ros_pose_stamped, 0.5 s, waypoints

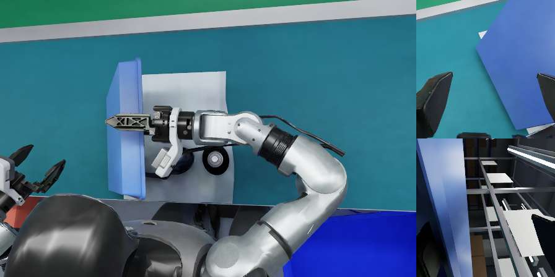R 219 80 305, -1 100 9, 0 -9 100, 74. L 154 286 227, 75 -29 -60, -33 -94 3, 82. Camera 155 -192 850, 8 20 -98, 5 -98 -20
right_pose: {position: {x: 0.2192, y: 0.0804, z: 0.3049}, orientation: {x: 0.004, y: -0.675, z: -0.738, w: 0.006}}
right_gripper: {position: 0.0737}
left_pose: {position: {x: 0.1540, y: 0.2858, z: 0.2266}, orientation: {x: 0.882, y: -0.145, z: 0.439, w: 0.090}}
left_gripper: {position: 0.0817}

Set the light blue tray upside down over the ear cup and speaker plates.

right_pose: {position: {x: 0.2214, y: 0.0511, z: 0.2607}, orientation: {x: 0.010, y: -0.792, z: -0.611, w: -0.002}}
right_gripper: {position: 0.0799}
left_pose: {position: {x: 0.1540, y: 0.2859, z: 0.2267}, orientation: {x: 0.882, y: -0.145, z: 0.439, w: 0.089}}
left_gripper: {position: 0.0818}
